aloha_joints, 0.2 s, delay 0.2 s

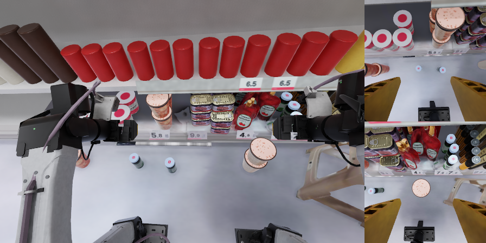R joints -14 76 92 -76 -7 -12, 289 -282 273, 51 0 -86, 0 -100 0, 94. L joints 13 74 89 -73 8 12, 290 272 273, 55 -1 -84, -3 -100 0, 94. Camera 26 9 700, 56 10 -82, 5 -100 -8
[0.219, 1.283, 1.554, -1.282, 0.136, 0.208, 1.00, -0.248, 1.322, 1.606, -1.335, -0.122, -0.211, 1.00]

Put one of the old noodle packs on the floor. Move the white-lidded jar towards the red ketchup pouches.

[0.328, 1.131, 0.976, -0.567, 0.470, 0.365, 1.00, -0.486, 1.288, 1.159, -0.760, -0.268, -0.315, 0.86]
